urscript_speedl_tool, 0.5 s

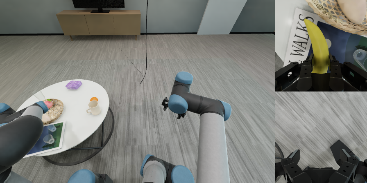R 216 630 419, 1 100 -1, 76 -1 -65, 85. L -745 812 375, 0 100 0, 83 0 56, 29. Camera 881, 0 72 70, 100 0 0

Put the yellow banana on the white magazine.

speedl(in_tool([0.000, 0.000, 0.000, 0.00, 0.00, 0.00]), a=5) # right
rq_move(0) # right
speedl(in_tool([-0.001, 0.000, -0.001, -0.01, 0.00, 0.00]), a=5) # left
rq_move(254) # left
